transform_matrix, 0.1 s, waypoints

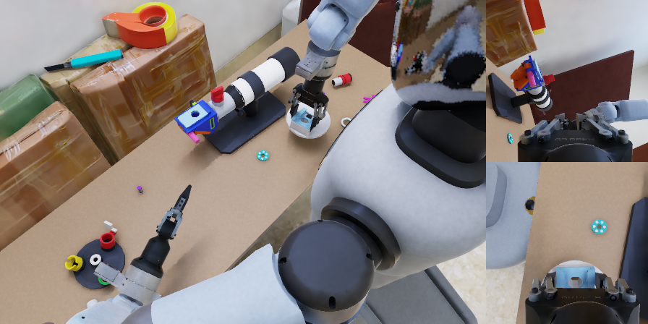R 309 -211 556, -4 18 -98, 99 13 -2, 56. L 341 165 648, 34 -93 14, -33 2 94, 19. Camera -15 357 1415, 36 -37 -86, -72 -70 0
right matrix: -0.121 0.992 -0.043 0.309 0.976 0.127 0.176 -0.211 0.180 -0.021 -0.983 0.556; gripper: 0.056
left matrix: 0.879 -0.335 0.340 0.341 0.368 0.023 -0.929 0.165 0.304 0.942 0.143 0.648; gripper: 0.019

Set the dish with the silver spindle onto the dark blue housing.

right matrix: -0.120 0.992 -0.043 0.298 0.976 0.126 0.179 -0.207 0.183 -0.020 -0.983 0.585; gripper: 0.015
left matrix: 0.871 -0.387 0.304 0.345 0.332 0.007 -0.943 0.164 0.363 0.922 0.134 0.652
